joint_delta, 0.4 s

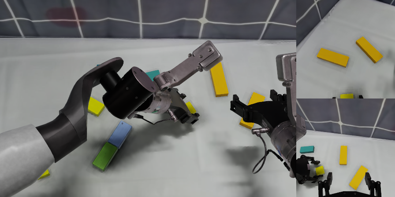R joints -7 17 -1 -125 25 62 -7, 462 -219 159, 79 14 -60, 16 -99 -2, 71. L joints -53 12 73 -67 -46 47 -10, 503 -94 35, 29 -50 -81, -86 -51 0, 51. Camera 117 -6 852, 45 0 -90, 1 -100 0

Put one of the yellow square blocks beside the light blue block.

L503483512538509479491466
